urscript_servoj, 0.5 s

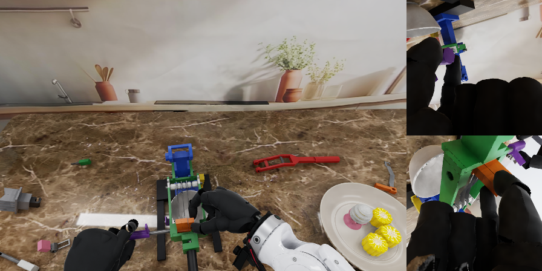R joints -97 -69 65 -105 -32 -6 13, 371 15 140, -15 97 -18, -97 -11 22, 8, tips 13 -139 193, 19 -149 181, -25 -133 94, -8 -135 88, 8 -125 80. L joints 115 -54 -63 -100 75 19 44, 352 140 102, 51 -64 -57, 80 11 59, 13, tips 0 138 196, 5 154 185, -23 131 94, -13 128 84, 4 124 76. Camera 160 -10 625, 69 0 -73, 0 -100 0
servoj([-1.7006, -1.1965, 1.1334, -1.8349, -0.5659, -0.0978, 0.2227]) # right
rq_move(233) # right
set_thumb([0.013, -0.139, 0.193]) # right
set_index([0.019, -0.149, 0.181]) # right
set_middle([-0.025, -0.133, 0.094]) # right
set_ring([-0.008, -0.135, 0.088]) # right
set_little([0.008, -0.125, 0.080]) # right
servoj([2.0134, -0.9483, -1.1040, -1.7435, 1.3155, 0.3296, 0.7751]) # left
rq_move(221) # left
set_thumb([0.000, 0.138, 0.196]) # left
set_index([0.005, 0.154, 0.185]) # left
set_middle([-0.023, 0.131, 0.094]) # left
set_ring([-0.013, 0.128, 0.084]) # left
set_little([0.004, 0.124, 0.076]) # left

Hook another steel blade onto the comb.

servoj([-1.6971, -1.1970, 1.1344, -1.8354, -0.5634, -0.0971, 0.2269]) # right
rq_move(255) # right
set_thumb([0.013, -0.139, 0.194]) # right
set_index([0.019, -0.150, 0.181]) # right
servoj([2.0034, -0.9568, -1.0932, -1.7431, 1.3237, 0.3329, 0.7659]) # left
rq_move(255) # left
set_thumb([-0.001, 0.138, 0.196]) # left
